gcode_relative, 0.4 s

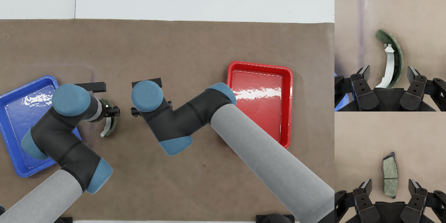R 455 40 62, 1 0 -100, 17 -99 0, 66. L 442 219 72, 0 1 -100, 7 -100 -1, 66. Camera 342 -5 849, 14 -1 -99, -1 -100 1

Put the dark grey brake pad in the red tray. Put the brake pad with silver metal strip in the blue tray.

T1 G91 G1 X-0.6 Y0.3 Z-1.2 A0.0 B0.0 C0.0 S65.8
T2 G91 G1 X0.3 Y1.3 Z0.0 A0.0 B0.0 C0.1 S66.4
